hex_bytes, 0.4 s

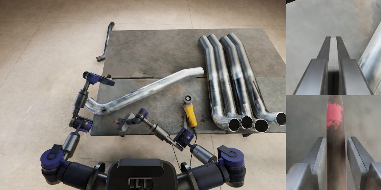R -222 1270 519, -52 81 27, 48 1 88, 20. L -285 1133 844, 44 82 38, 83 -20 -53, 0. Camera 1331, -2 85 53, 100 2 0

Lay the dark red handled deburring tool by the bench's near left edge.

A44549AD087283A77EEA3800800800800800800FFF
